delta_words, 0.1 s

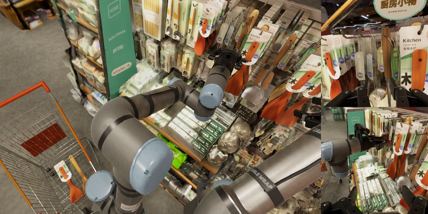R 445 468 315, -44 53 72, 86 1 51, 88. L 305 532 646, 43 9 90, 90 7 -43, 43. Camera 1884, 1 84 55, 100 -1 0

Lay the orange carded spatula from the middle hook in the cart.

R right 0 L right 52 up 32 near 67 tipaway 3 cw 6 tipright 5 open 1
